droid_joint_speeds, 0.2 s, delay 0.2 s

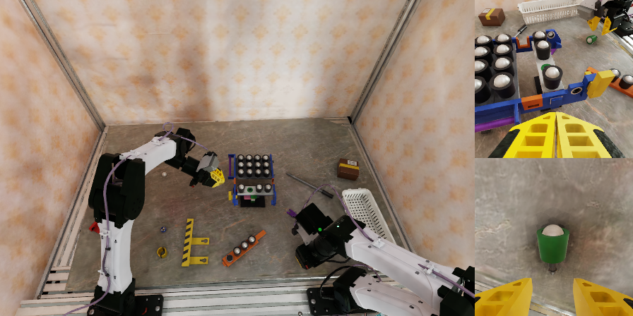R joints 32 57 25 -52 0 9, 119 -229 36, 10 5 -99, 40 -92 -1, 33. L joints -14 125 94 -58 65 89, 349 38 128, -26 -87 -42, -96 29 0, 0. Camera -119 16 833, 62 -4 -78, -5 -100 2

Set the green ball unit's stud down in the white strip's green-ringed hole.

[-0.02, 0.08, -0.07, 0.14, 0.00, -0.02, 0.65, 0.00, 0.00, 0.00, 0.00, 0.00, 0.00, 1.00]
